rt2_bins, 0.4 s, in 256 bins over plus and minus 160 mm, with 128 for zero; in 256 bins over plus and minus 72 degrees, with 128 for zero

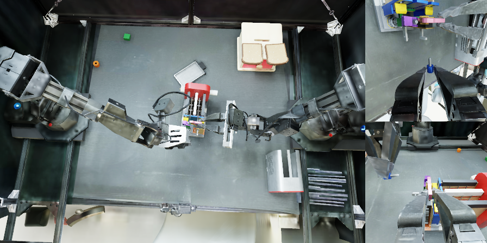R -38 -46 139, 10 97 -23, 100 -9 5, 6. L -112 -1 152, 6 -61 -79, -4 -79 61, 10. Camera -277 1 1035, 26 2 -97, 4 -100 -1

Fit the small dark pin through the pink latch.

0 128 128 128 128 128 128 255 128 128 128 128 128 128 255
